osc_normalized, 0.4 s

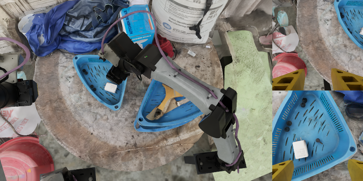R 396 83 150, 35 35 -87, 81 -58 9, 69. L 277 351 301, 43 0 -90, -2 -100 -1, 33. Camera 65 92 832, 32 -10 -94, -12 -99 7

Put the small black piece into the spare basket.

[0.002, 0.000, 0.002, 0.000, 0.000, 0.000, -0.49, 0.000, 0.000, 0.000, 0.000, 0.000, 0.000, 0.29]
